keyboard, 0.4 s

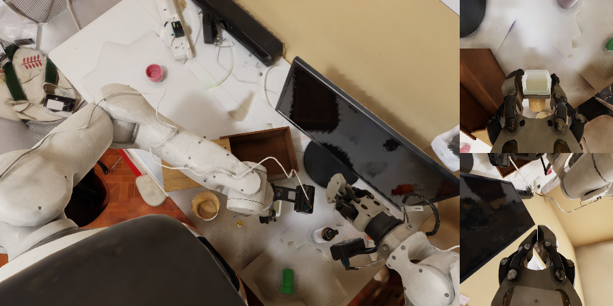R 205 709 139, -52 45 73, -81 -52 -26, 0. L 118 989 124, 34 94 -5, -14 -1 -99, 46. Camera 1041, 0 96 27, 100 0 0

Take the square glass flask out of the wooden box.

L> f12 s6 x46
